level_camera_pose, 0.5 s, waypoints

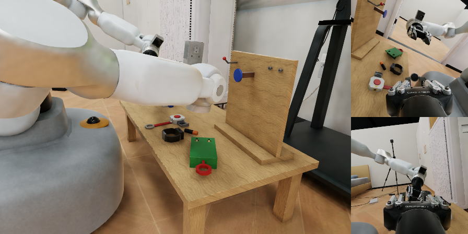R -48 109 770, -36 -3 93, 92 13 36, 41. L -90 189 846, 11 37 -92, -81 -50 -30, 23. Camera 559, 0 36 93, 100 0 0
R488527443464497593592513536041 L478547461511537408419450470023

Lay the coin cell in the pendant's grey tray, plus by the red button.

R488527442464497593593513536040 L481536457535495407437425480017
